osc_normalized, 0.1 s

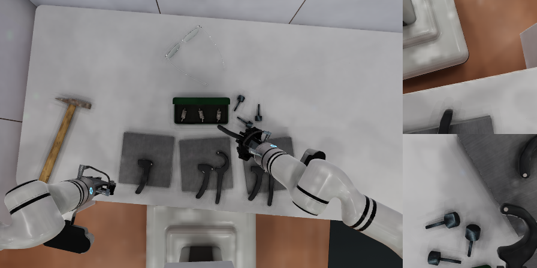R 337 -117 70, 31 25 -92, -88 44 -17, 17. L 225 251 101, 1 0 -100, 28 96 0, 28. Camera 303 -5 868, 6 0 -100, -2 -100 0

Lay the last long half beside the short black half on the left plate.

[-0.020, 0.049, 0.000, 0.000, -0.027, 0.107, 1.00, 0.000, 0.000, 0.000, 0.000, 0.000, 0.000, 0.09]
